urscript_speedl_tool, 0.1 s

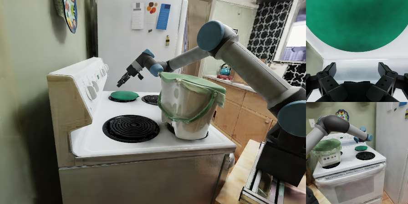R -211 226 984, -66 75 -10, 16 1 -99, 85. Camera 321, 3 32 95, 100 -10 0

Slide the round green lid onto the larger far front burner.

speedl(in_tool([0.001, 0.000, -0.005, 0.00, 0.00, 0.00]), a=5)
rq_move(0)
